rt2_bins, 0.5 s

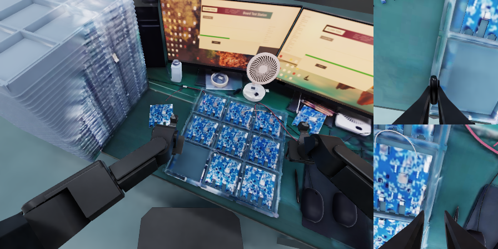R 436 -371 73, 15 -2 -99, -16 -99 0, 28. L 469 85 62, 14 -3 -99, -18 -98 0, 10. Base. Camera 216 25 677, 51 0 -86, 1 -100 0

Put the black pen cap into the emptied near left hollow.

0 128 128 128 128 128 128 182 128 128 128 128 128 128 255 108 128 118
